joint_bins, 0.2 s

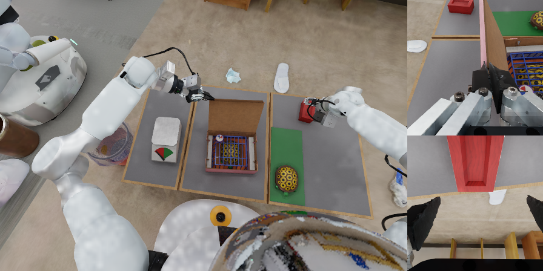R joints 31 42 -89 67 -54 25 -26, 689 -401 343, 52 -9 -85, 17 99 1, 88. L joints -1 -38 27 -82 -37 15 66, 548 95 514, 12 -82 -56, -99 -8 -10, 4. Camera 129 67 1183, 36 6 -93, 14 -99 -1

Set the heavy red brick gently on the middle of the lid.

127 130 128 123 129 128 129 235 128 128 128 128 128 128 128 1
